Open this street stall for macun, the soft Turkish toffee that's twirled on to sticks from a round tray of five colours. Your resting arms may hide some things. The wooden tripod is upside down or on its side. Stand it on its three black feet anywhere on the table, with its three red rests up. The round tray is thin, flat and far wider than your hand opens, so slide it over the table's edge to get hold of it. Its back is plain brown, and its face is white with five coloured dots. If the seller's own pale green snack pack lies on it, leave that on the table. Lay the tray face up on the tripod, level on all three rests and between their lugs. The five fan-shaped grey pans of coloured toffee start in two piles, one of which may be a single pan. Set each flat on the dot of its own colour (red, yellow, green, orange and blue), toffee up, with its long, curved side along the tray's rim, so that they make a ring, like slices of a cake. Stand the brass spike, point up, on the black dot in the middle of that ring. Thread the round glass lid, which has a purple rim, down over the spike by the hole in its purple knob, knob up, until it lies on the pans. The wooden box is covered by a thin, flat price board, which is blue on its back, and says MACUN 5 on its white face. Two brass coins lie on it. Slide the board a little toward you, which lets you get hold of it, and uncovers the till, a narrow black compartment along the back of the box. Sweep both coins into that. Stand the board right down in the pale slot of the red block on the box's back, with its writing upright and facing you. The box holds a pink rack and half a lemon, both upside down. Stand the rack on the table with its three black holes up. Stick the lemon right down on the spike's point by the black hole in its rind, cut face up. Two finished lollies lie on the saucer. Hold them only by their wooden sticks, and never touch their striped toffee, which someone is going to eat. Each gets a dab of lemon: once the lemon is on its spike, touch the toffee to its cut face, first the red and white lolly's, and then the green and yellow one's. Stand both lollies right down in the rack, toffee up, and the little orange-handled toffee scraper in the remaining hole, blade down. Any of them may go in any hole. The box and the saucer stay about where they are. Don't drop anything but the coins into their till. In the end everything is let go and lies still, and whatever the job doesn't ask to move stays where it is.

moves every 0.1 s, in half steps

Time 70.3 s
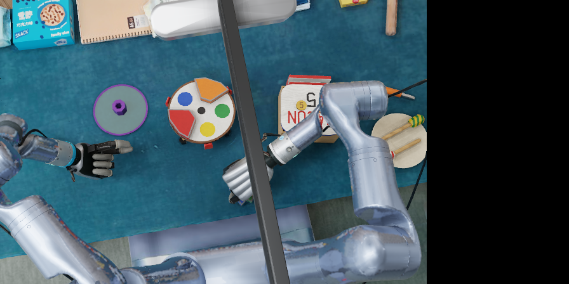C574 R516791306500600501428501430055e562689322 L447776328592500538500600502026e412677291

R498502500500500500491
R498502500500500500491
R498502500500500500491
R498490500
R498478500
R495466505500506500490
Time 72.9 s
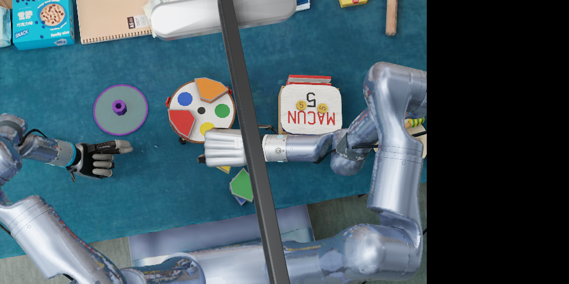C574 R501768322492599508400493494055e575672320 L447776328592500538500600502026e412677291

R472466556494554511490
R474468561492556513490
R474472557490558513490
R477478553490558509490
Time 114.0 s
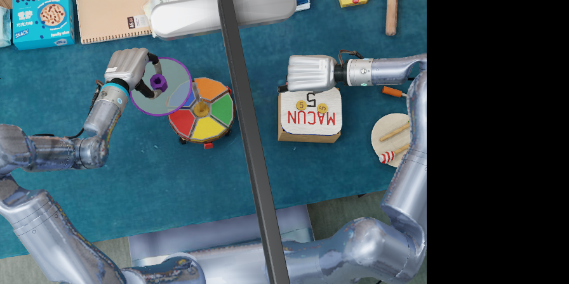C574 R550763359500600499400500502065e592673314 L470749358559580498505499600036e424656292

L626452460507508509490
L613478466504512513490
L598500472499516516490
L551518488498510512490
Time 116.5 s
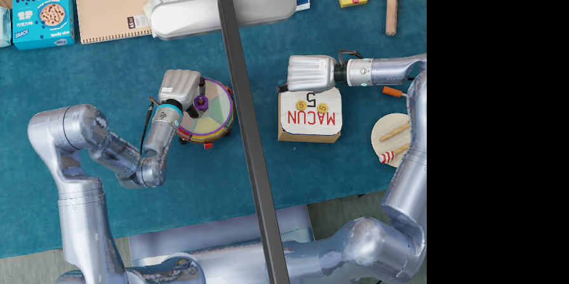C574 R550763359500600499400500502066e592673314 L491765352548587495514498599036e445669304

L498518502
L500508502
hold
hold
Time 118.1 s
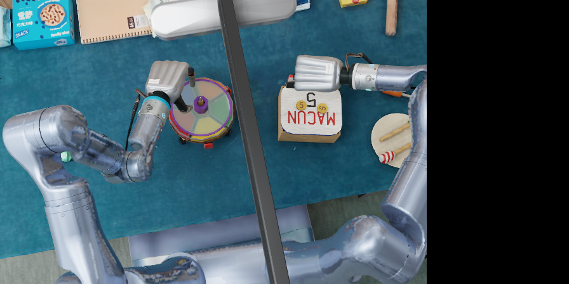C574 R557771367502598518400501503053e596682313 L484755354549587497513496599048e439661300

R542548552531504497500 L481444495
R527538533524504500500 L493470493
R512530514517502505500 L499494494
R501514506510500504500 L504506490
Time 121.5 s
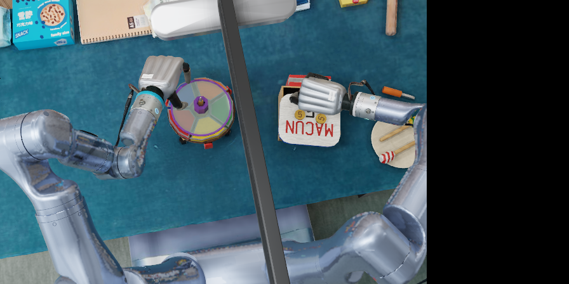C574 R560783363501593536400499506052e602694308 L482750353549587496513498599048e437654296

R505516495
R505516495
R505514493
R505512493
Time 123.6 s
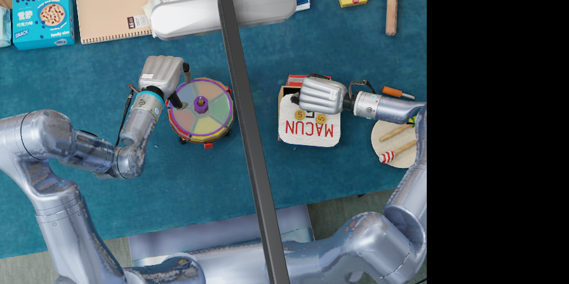C574 R561782363502594534400500506054e602691309 L482750353549587496513498599049e437654296

R502478511498500500520
R503482507492512499510
R502494498482524499500
R509494495478536498500
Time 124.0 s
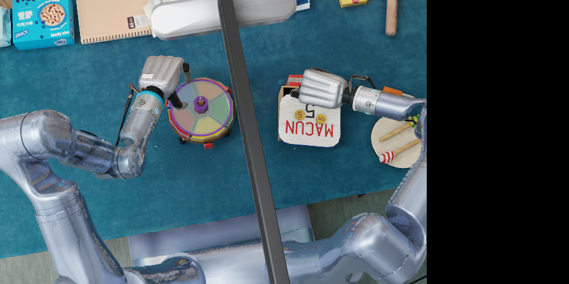C574 R561779364506597525402501518062e602684309 L482750353549587496513498599049e437654296

R515490494476544496500
R520490489474548498500
R524490488474550498500
R522496487474550498500
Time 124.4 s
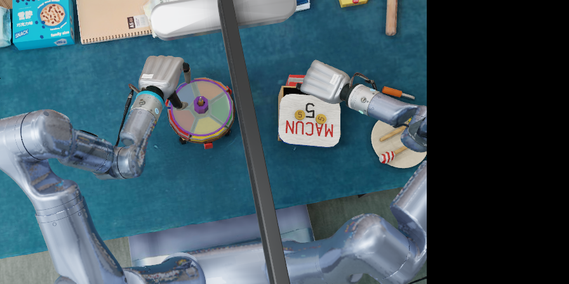C574 R565777363512599507412507546062e603673307 L482750353549587496513498599049e437654296

R518500489474548498500
R510504491478536498500
R503506496484526499500
R500506498492512499500
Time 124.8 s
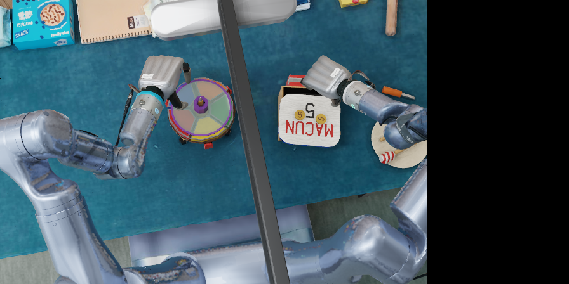C574 R567777362513599489427517567062e601666307 L482750353549587496513498599049e437654296

hold
hold
hold
R502512498
R503522496500502500500
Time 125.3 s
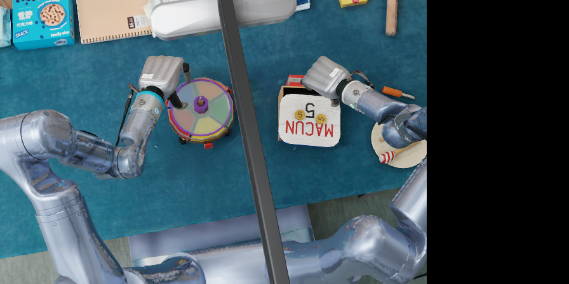C574 R567779362513598488428518567062e600667307 L482750353549587496513498599049e437654296

R503526496
R502522498
R502516500
R500514500
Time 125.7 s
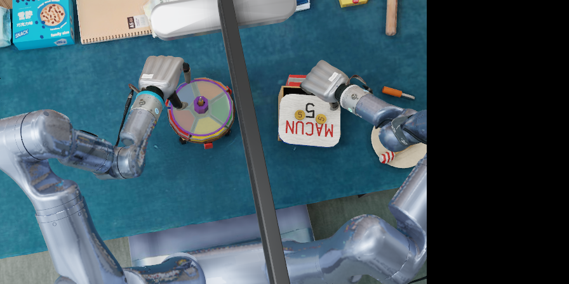C574 R568782361513598487429518568063e600671308 L482750353549587496513498599049e437654296

R500508500
hold
R499500492
R499500482
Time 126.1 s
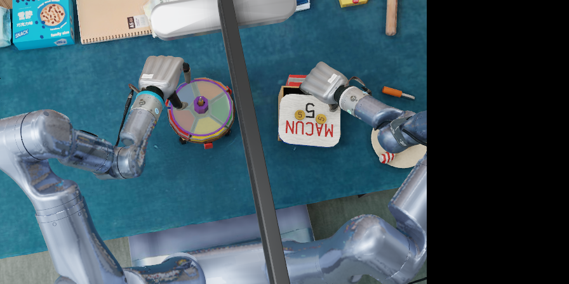C574 R567783360513598488429518568063e601671309 L482750353549587496513498599049e437654296

R500500476
R502500476
R501500492
R503502507
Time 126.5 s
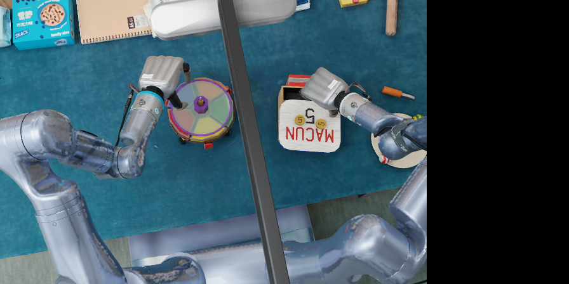C574 R567783357513598488429518568063e601671308 L482750353549587496513498599049e437654296

R503502509
hold
hold
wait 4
R500484500
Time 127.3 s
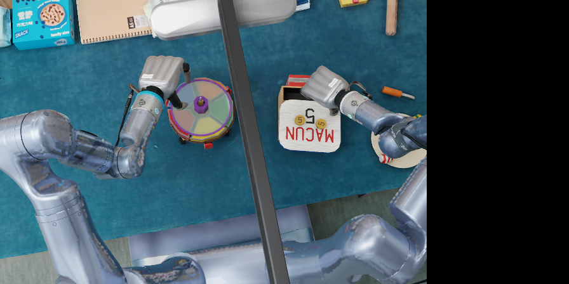C574 R567783358513598487429518568063e601671308 L482750353549587496513498599049e437654296

R500470500
R500458502504494499460
R500456500507488497460
R485470481510470502470
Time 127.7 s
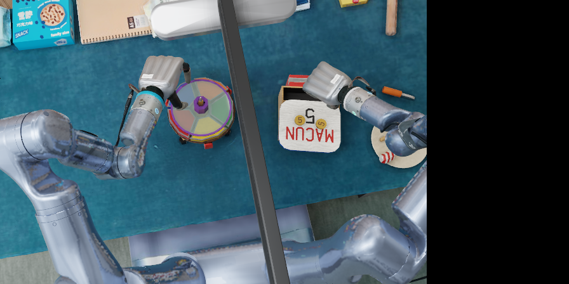C574 R567776358514599490426517565026e602665306 L482750353549587496513498599049e437654296

R468486462513454504488
R460500449513448508500
R453506443510450512500
R463508453509462510500
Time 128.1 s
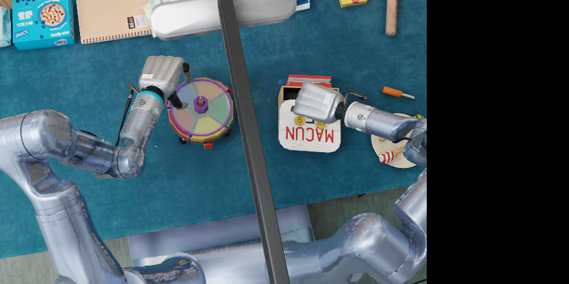C574 R558775348510599503407508537014e605669304 L482750353549587496513498599049e437654296

R471506467507474507500
R486502486505488505500
R497500495
hold
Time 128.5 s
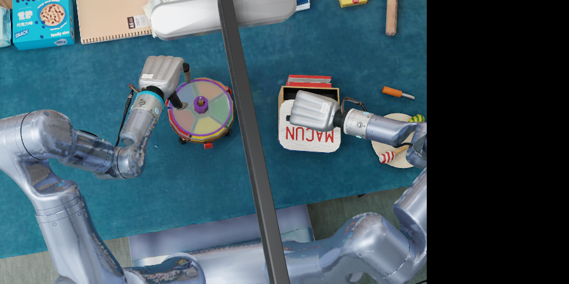C574 R555776344506600507404504526014e605672305 L482750353549587496513498599049e437654296

hold
hold
hold
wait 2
R495502495502492500500
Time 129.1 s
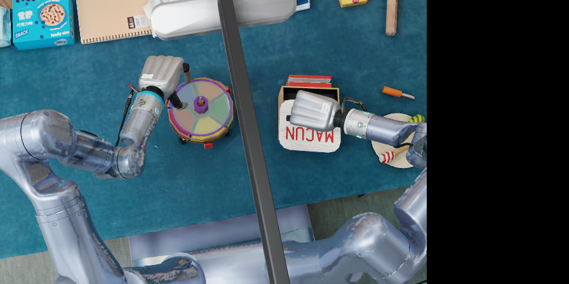C574 R555776344505600507403503526014e606672305 L482750353549587496513498599049e437654296

R491504490504486503500
R488506488510478504500
R488510486514470502500
R491518490510478502500
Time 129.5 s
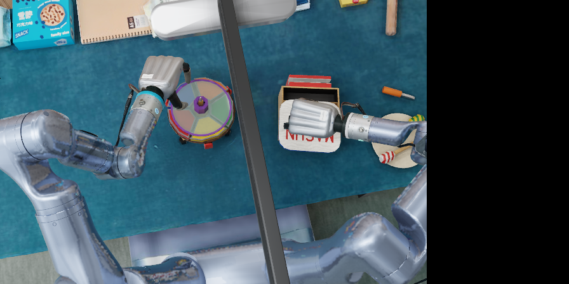C574 R553778341502599514400501510014e605677306 L482750353549587496513498599049e437654296

R496524497506488501500
R500524498504494501500
R500524498
R500520500
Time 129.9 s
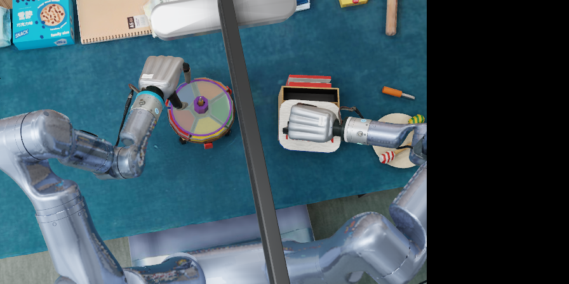C574 R553782341501599517400500506014e605682307 L482750353549587496513498599049e437654296

R498514502
R498506502
hold
R500500510
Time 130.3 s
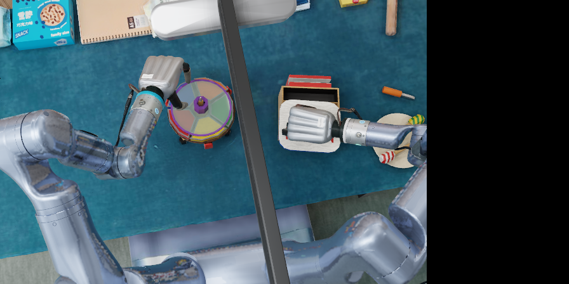C574 R552784341501599517400500505014e605684307 L482750353549587496513498599049e437654296

R501498518
R502498527
R501500531
R499500530
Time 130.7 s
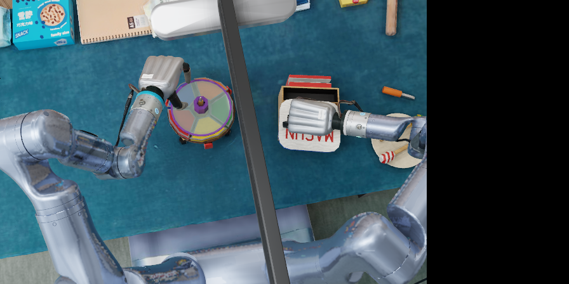C574 R553784346501599517400500506014e604685308 L482750353549587496513498599049e437654296

R499500528
R499500530
R499500530
R501500531
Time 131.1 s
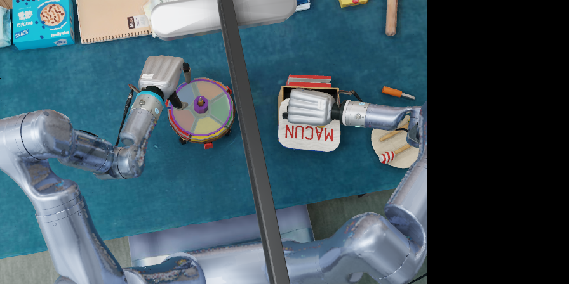C574 R553784352501599517400500506013e602687310 L482750353549587496513498599049e437654296

R501500529
R501500529
R499500528
R499500528
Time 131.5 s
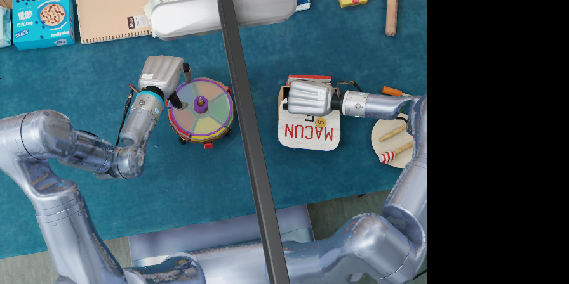C574 R554784358501599517400500506013e600690311 L482750353549587496513498599049e437654296

R500500526
R500500514
R499500504
hold
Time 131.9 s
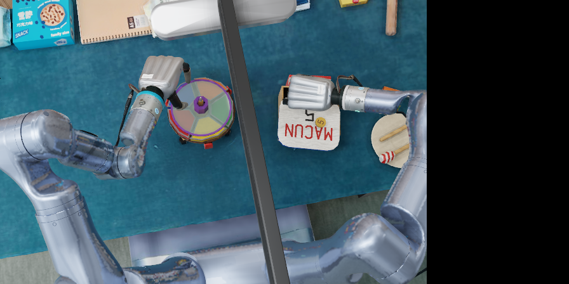C574 R554784361501599517400500506013e599691312 L482750353549587496513498599049e437654296

hold
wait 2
R498488500
R498478500
R507470497
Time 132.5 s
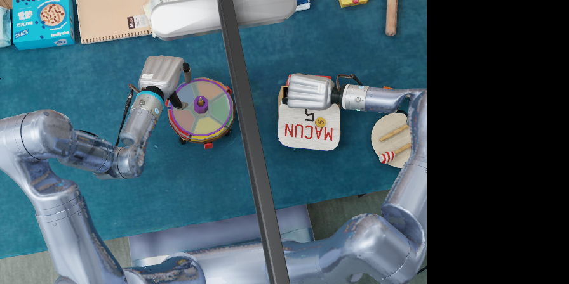C574 R553781360500599517400499505013e599688311 L482750353549587496513498599049e437654296

R512468490500498498500
R527478462500500500500
R539486437
R539496437500504502500
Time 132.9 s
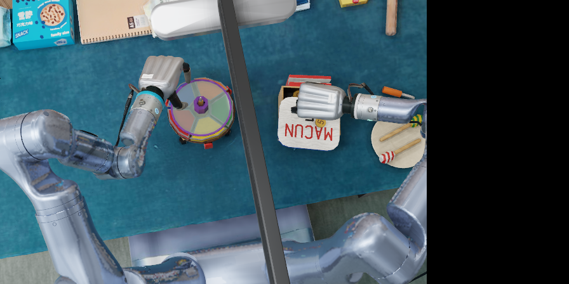C574 R558778352500598517400499505013e603682308 L482750353549587496513498599049e437654296

R530496456
R514498478
R507498493
hold
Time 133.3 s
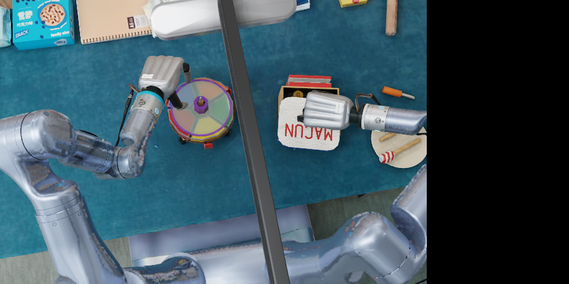C574 R561778347500598517400499506013e606681306 L482750353549587496513498599049e437654296

hold
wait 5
R509498483
R520498465500502502500
R525510462498502500500
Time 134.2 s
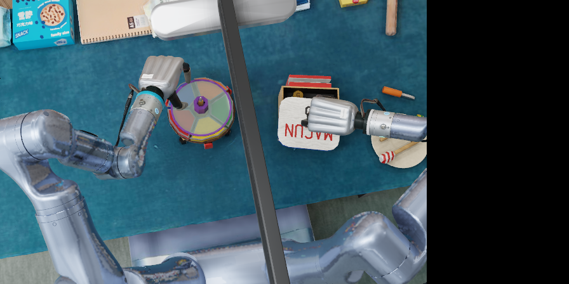C574 R563777344499598518400498506013e608681304 L482750353549587496513498599050e437654296

R522518467497500495500
R509526481
R505532495
R502530500
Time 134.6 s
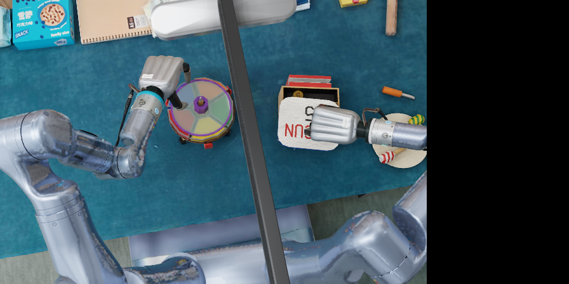C574 R565781340501599517400500506013e609683303 L482750353549587496513498599050e437654296

R502520500
R500512502
R500506502
R502502511
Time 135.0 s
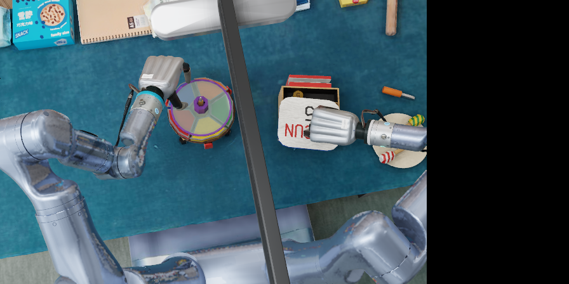C574 R566784340501599517400500506013e609686303 L482750353549587496513498599050e437654296

R503502519
R500502526
R497500530
R497500532
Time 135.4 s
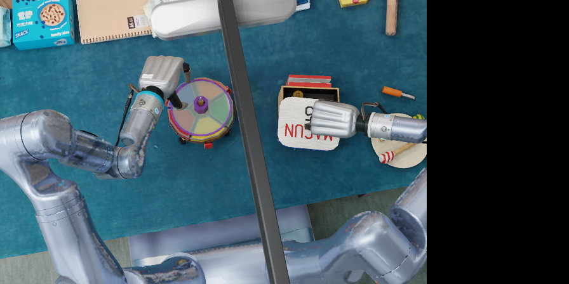C574 R566784345501599516400500506013e608687305 L482750353549587496513498599050e437654296

R497500532
R497500530
R499500530
R499500530
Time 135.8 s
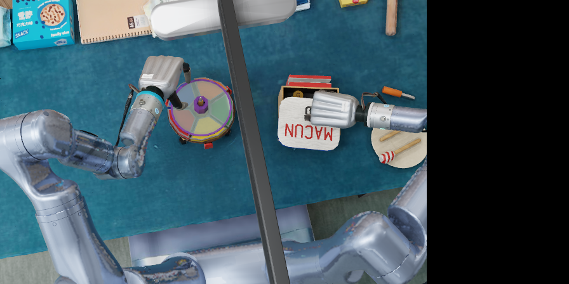C574 R567784351501599516400500506013e606690306 L482750353549587496513498599050e437654296

R497500532
R497500532
R497500532
R499500530
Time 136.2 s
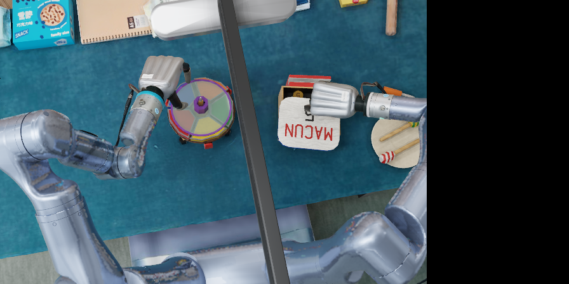C574 R567784357501599516400500506013e604693307 L482750353549587496513498599050e437654296

R497500530
R497500528
R496500526
R495500515
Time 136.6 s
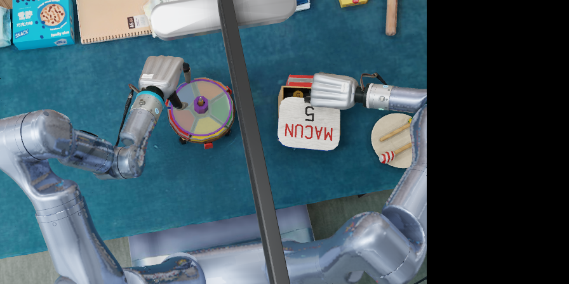C574 R567784362502599516400500507013e602697308 L482750353549587496513498599050e437654296

R495500505
hold
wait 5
R500486500
R500472500
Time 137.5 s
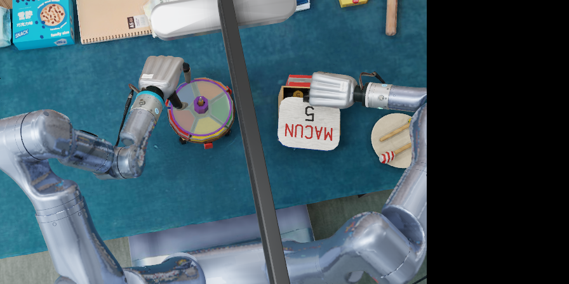C574 R566782362500599516400499506013e602695309 L482750353549587496513498599050e437654296

R504464503509494495517
R506464501516488490517
R508466489525478484509
R511468484534470479500
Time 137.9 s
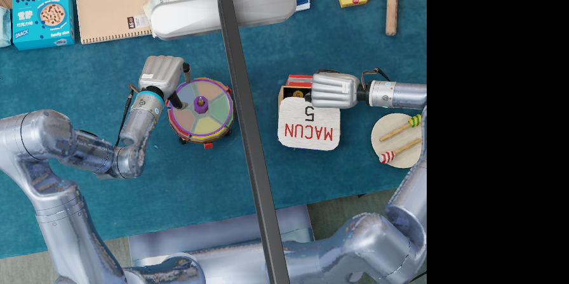C574 R566774361505594533401507493022e603685309 L482750353549587496513498599050e437654296

R515476472534468477500
R519480469536468476500
R523486461536468476500
R527490458534468477500
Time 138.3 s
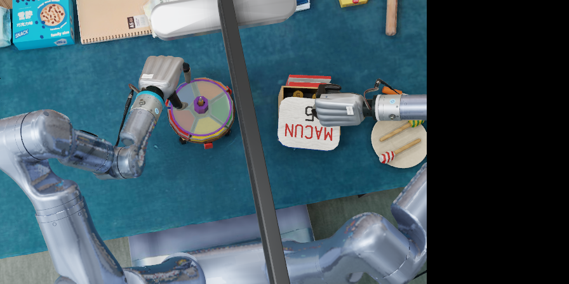C574 R569770355507579561408528473022e605676306 L482750353549587496513498599050e437654296

R530498452534470477500
R533502449535470475500
R533506445535470475500
R535508445534470477500
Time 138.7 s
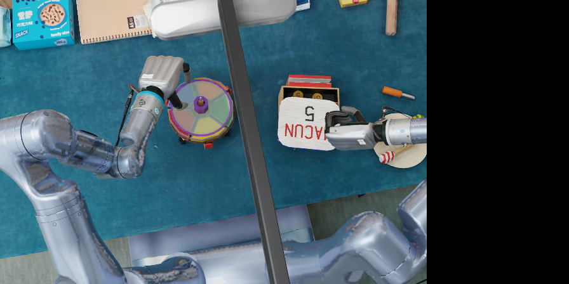C574 R574770344500558581422551464022e610671300 L482750353549587496513498599050e437654296

R533514445534470477500
R533518445535470475500
R532522444535472475500
R531524446535470475500
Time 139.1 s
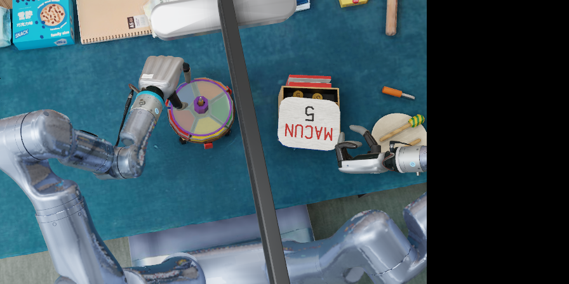C574 R579772335489537592439571464022e614671294 L482750353549587496513498599050e437654296

R527526450533470475500
R524528453533470473500
R517530460533470473500
R512534465533470473500
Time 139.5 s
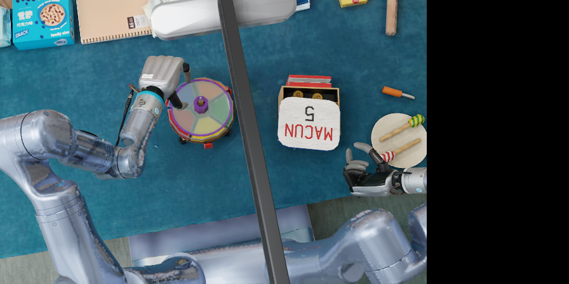C574 R583778325467512594465591476022e619674287 L482750353549587496513498599050e437654296

R500536478531470473500
R492536488529468470500
R481532505529468470500
R473532516527468472500
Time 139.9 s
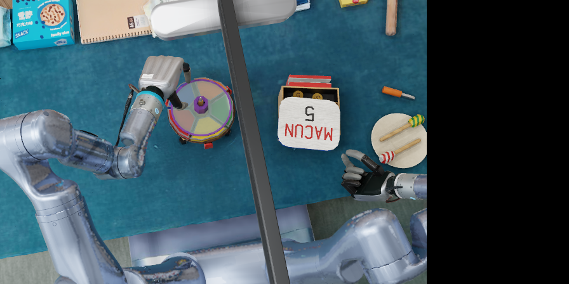C574 R580784324446500584489599492022e622677283 L482750353549587496513498599050e437654296

R472524520518476479500
R479516519511484484500
R488508510506492491500
R498504502
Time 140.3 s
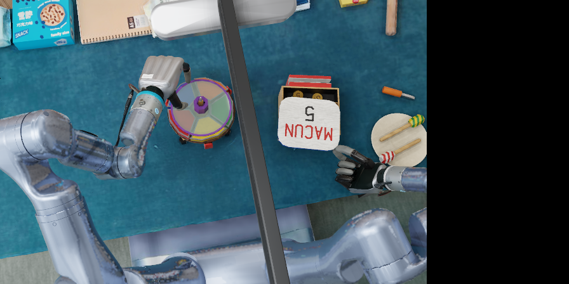C574 R576787327438500578498600499022e622679284 L482750353549587496513498599050e437654296

R503504496
R503502496
hold
hold
R504502499
R504502499
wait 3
R489504514
R477506529502498498500
R470502532
